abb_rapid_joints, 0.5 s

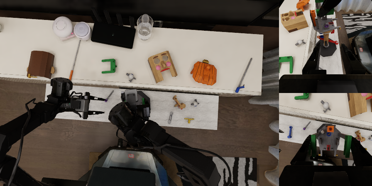R joints 57 114 -101 34 -43 31, 380 -11 174, 53 10 -84, 17 -99 0, 78. L joints -11 101 -63 5 -60 69, 352 116 150, 0 -92 -39, -100 0 0, 46. Camera 384 -34 870, 5 1 -100, 8 -100 -1
T_ROB_R: MoveAbsJ [57.4,114.0,-101.1,33.7,-42.5,30.8], vmax, fine, tool0;
T_ROB_R: g_MoveTo 78.1;
T_ROB_L: MoveAbsJ [-11.3,101.1,-63.5,5.0,-59.9,68.7], vmax, fine, tool0;
T_ROB_L: g_MoveTo 45.9;

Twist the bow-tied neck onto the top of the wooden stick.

T_ROB_R: MoveAbsJ [58.8,117.0,-106.8,40.1,-46.0,38.9], vmax, fine, tool0;
T_ROB_R: g_MoveTo 37.5;
T_ROB_L: g_MoveTo 46.3;
